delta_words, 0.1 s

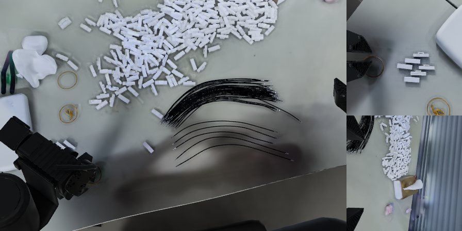R 329 630 277, -31 58 75, 92 -2 40, 108. L -184 811 96, 0 100 0, 57 0 82, 15. Camera 842, 0 96 28, 100 0 0

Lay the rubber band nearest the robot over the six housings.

L left 7 down 11 away 5 tipaway 0 close 1
